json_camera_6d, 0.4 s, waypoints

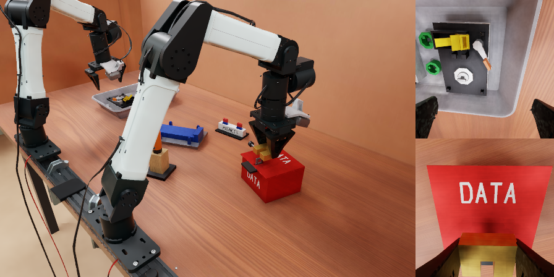R 155 24 768, 3 86 51, 42 45 -79, 50. L -384 -216 1188, 3 81 58, -71 43 -55, 90. Camera 521, 0 -87 -50
{"right": {"position": [0.155, 0.024, 0.768], "rotation": [0.907, -0.240, 0.345, 0.419, 0.451, -0.788], "gripper": 0.050}, "left": {"position": [-0.384, -0.216, 1.188], "rotation": [0.699, 0.398, -0.595, -0.715, 0.427, -0.554], "gripper": 0.090}}

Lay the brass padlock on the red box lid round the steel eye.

{"right": {"position": [0.155, 0.036, 0.774], "rotation": [0.908, -0.208, 0.364, 0.419, 0.452, -0.787], "gripper": 0.007}, "left": {"position": [-0.384, -0.216, 1.188], "rotation": [0.699, 0.396, -0.596, -0.715, 0.427, -0.554], "gripper": 0.091}}
